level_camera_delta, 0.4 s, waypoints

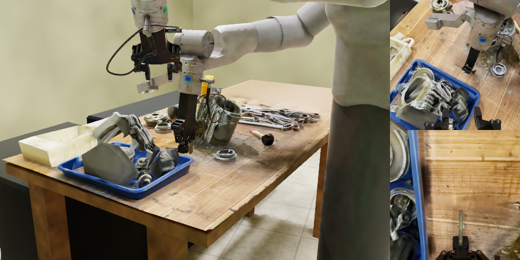R -30 342 954, -12 98 -18, 51 21 83, 4. L -71 131 808, 1 74 67, 100 -1 -1, 36. Camera 373, 0 30 96, 100 0 0

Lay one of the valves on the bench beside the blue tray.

R510518499500499499513 L500500500500500500499
